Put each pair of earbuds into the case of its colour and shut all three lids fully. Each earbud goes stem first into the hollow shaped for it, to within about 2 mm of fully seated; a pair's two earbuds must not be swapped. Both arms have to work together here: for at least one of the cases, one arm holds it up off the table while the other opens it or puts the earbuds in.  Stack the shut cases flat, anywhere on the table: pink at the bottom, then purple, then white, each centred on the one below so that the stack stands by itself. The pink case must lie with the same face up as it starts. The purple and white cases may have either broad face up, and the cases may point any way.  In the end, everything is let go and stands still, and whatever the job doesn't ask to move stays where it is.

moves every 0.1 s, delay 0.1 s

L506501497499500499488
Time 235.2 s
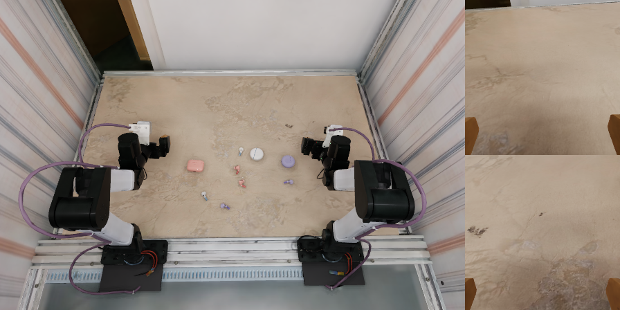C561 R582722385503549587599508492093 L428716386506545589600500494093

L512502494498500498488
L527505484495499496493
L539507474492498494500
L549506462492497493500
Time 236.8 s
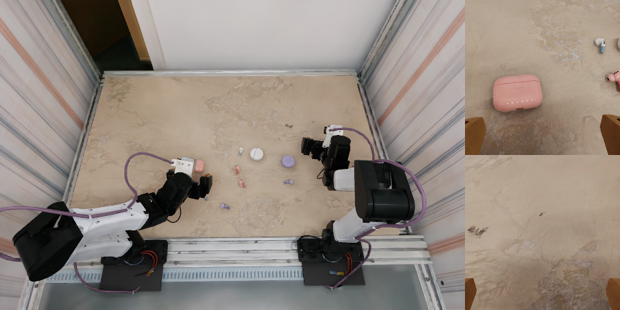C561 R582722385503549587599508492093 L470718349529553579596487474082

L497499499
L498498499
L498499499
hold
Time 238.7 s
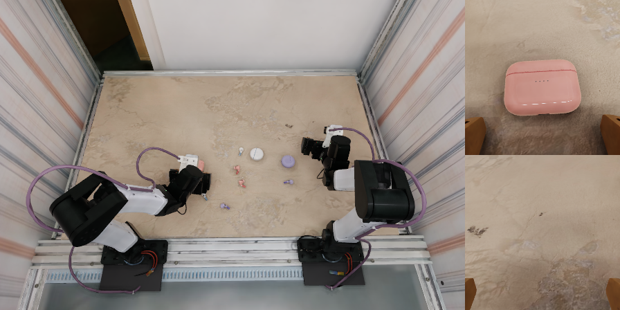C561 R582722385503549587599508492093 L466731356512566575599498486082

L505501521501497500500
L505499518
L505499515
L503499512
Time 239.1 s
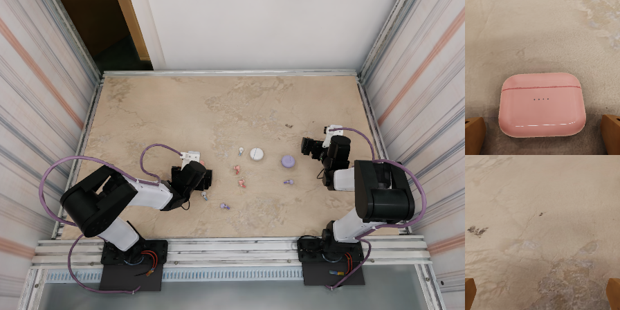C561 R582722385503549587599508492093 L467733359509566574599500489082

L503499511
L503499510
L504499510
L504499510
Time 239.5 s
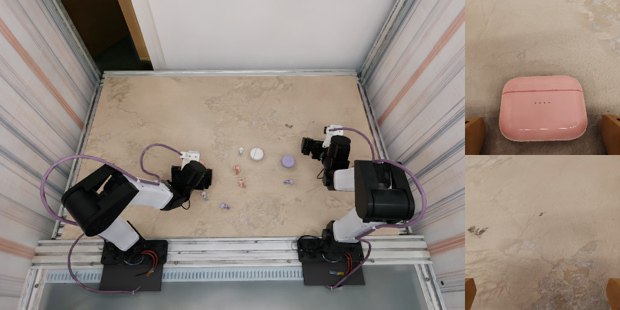C561 R582722385503549587599508492093 L467733360508566575599500489082

L504499508
L503500504
L504500501
L503500500
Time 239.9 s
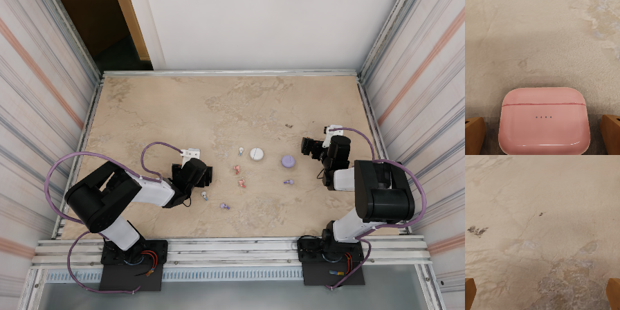C561 R582722385503549587599508492093 L467733362507565575600499491082

L503500500
L502500500
hold
hold
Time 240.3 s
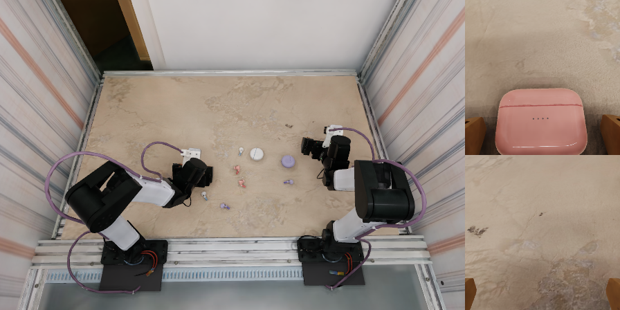C561 R582722385503549587599508492093 L467733363508565575599499490082

hold
hold
R495503502497500505460 L500500500499500500460
R489505505494500510460 L500500500499500500460
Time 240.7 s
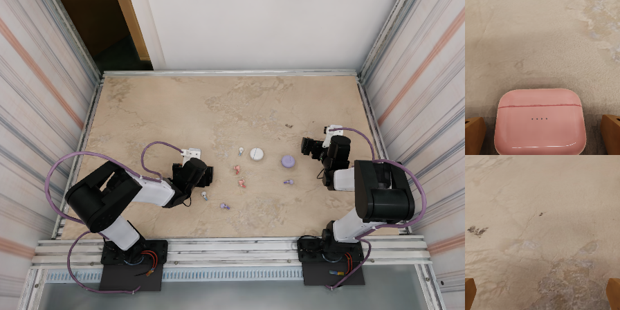C561 R582722385503549587599508492093 L468733363509565575599499490082

R472512507483504525460 L500500500499499501460
R456515511474506538460 L499500499500499501460
R439509508465511548461 L498500499500499501460
R432508498456516552480 L497501499500499501460
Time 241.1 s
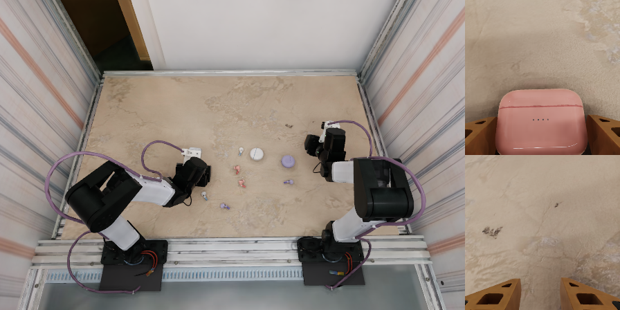C561 R574723389495560580595527486018 L468732363510566575599498489060

R428499486451519549500 L497497499
R429491478449521545500 L498494499502499499490
R433482466446524539500 L496486499504498498490
R436476458444525534500 L494479499506497496490
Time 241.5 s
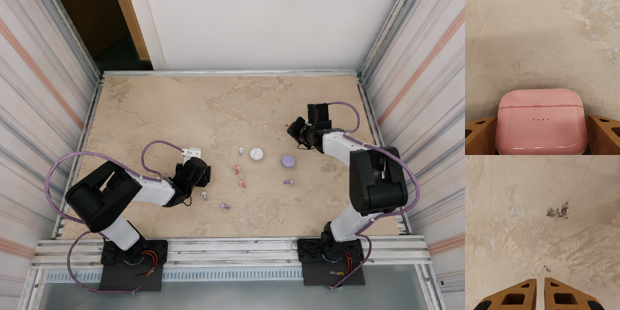C561 R555719393475575560575555463003 L468733363509566574599498489060

R440468445441528528500 L521463507510510489490
R444464435439529523500 L548453514514524483490
R454463433443527517500 L577447519519542481490
R462463436448524512500 L599437525526554480490
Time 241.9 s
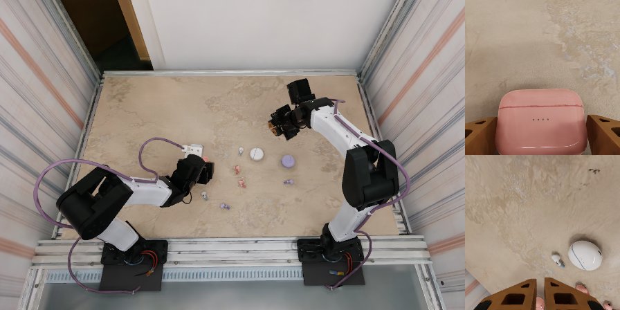C561 R532703384458586528543547423003 L474725364523560576597491478060

R473471456464516507500 L604434525534559481490
R480478474480508504500 L599435518539561483490
R488488489492502502500 L582441507545559486490
R492493498499498502500 L569443499549556487490
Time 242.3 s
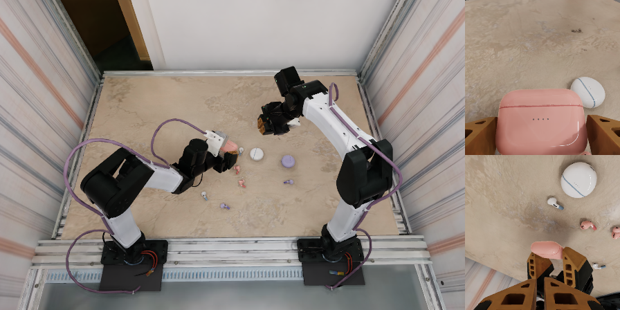C561 R523693376453587513528529408003 L501716374566539564573487432060

R494496499 L551453493547548488490
R495496499 L538462489544541489490
R495496498 L522475491531527492490
R495496498 L512486496520515495490
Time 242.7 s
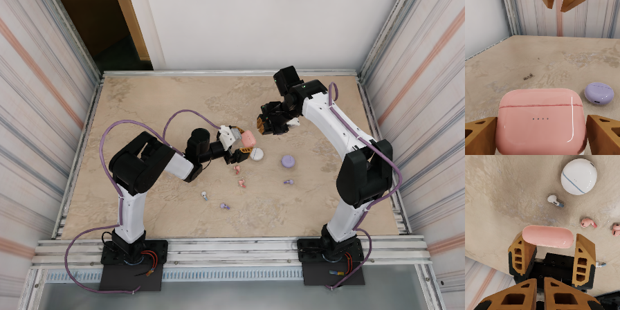C561 R522693376453587513528529408003 L516709377591514539538510408060

R491501498497497501500 L504491499510506497490
R488506498496496500500 L501495503504501498490
R483516495493494499500 L499495503503500498490
R479523493492493498500 L499495503503500498490
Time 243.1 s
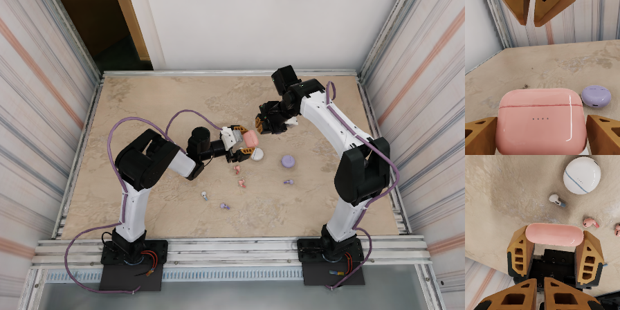C561 R521694377453587511529527408003 L517709377593511534532516407060

R481521492492494498500 L500495502503500498490
R485515492494495498500 L500495502503501498490
R491505495496497499500 L500495502503501498490
R495498497 L500495502503501498490
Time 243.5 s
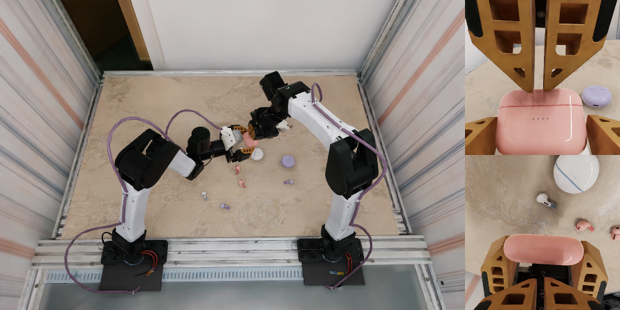C561 R516702376455589503534520408003 L517709377593511535533516407060

R497497497 L500495501502501498490
R498498496 L500494499502501498490
R498499495 L501495498
R498499495 L501496498
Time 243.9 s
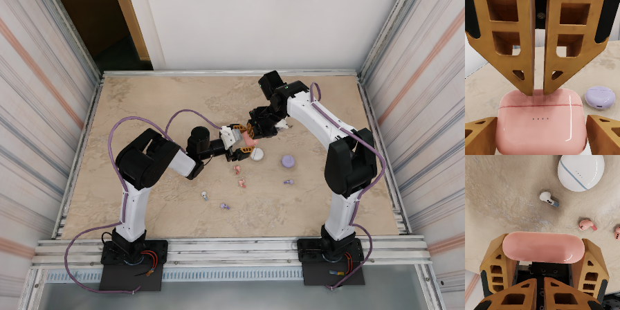C561 R515701376454589504534521408003 L517708378593509535533517407060

R499500495 L501498498
R499501494
R500501495
R500500497
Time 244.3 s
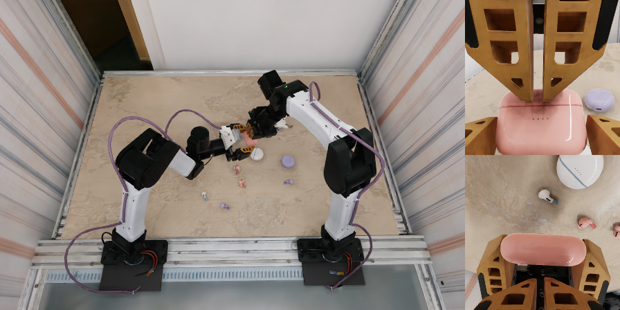C561 R515701376455589502535520408003 L517708378594508534533518407060

hold
hold
hold
hold
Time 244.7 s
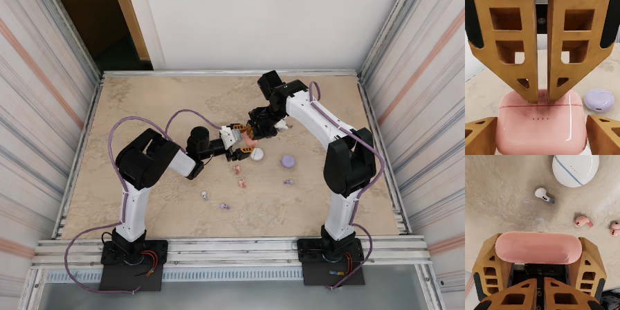C561 R515701375455589501535519408003 L517708378594508534532518407060

R502503503498504500500
R504507505495508500500
R506509506496507500500
R507510507497505499500
R507508507498504499500
R509508507498505499500
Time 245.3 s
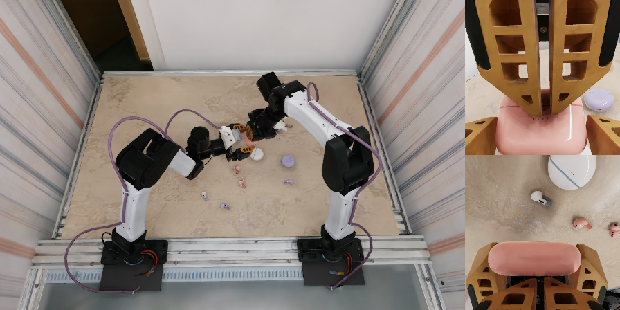C561 R515703375455589499534516407003 L517708378594508534532518407060

R509506507498505500500
R510505508499505499500
R509505507499505499500
R509506507499505498500
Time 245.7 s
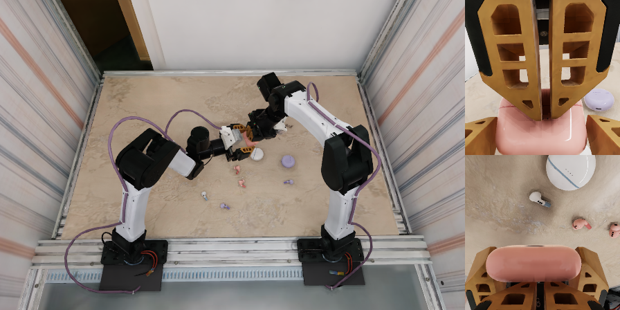C561 R515704375454589497534515407003 L517708378594508534532518407060

R510505507499505498500
R510505507500505498500
R510505507500505498500
R509504506500504498500
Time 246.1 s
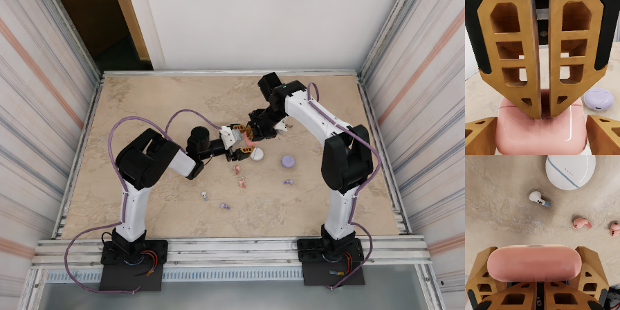C561 R515704375453588497533514407003 L517708378594509534532518407060

R509503505501503497500
R508502505502503497500 L500498501
R507500503502502498500 L500497501
R508498503502502498500 L500496500
